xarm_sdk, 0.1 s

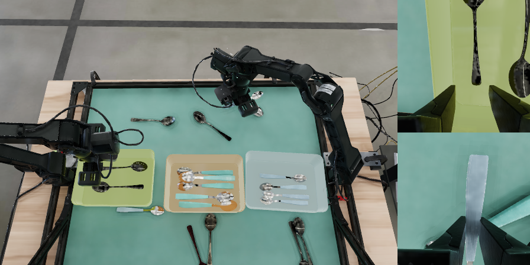R 268 -136 58, 0 -1 -100, 93 37 -1, 11. L 36 319 101, 12 -2 -99, -99 0 -12, 30. Camera -290 -16 1016, 42 2 -91, 0 -100 -2
right.set_servo_cartesian([267.8, -136.1, 57.6, -179.7, 0.4, 111.8])
right.set_gripper_position(119)
left.set_servo_cartesian([35.6, 319.1, 101.4, -172.8, -0.9, -90.2])
left.set_gripper_position(317)

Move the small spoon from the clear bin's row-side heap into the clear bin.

right.set_servo_cartesian([264.2, -136.0, 58.6, -179.6, 0.4, 111.7])
right.set_gripper_position(0)
left.set_servo_cartesian([35.5, 319.1, 101.4, -172.9, -1.0, -90.1])
left.set_gripper_position(323)
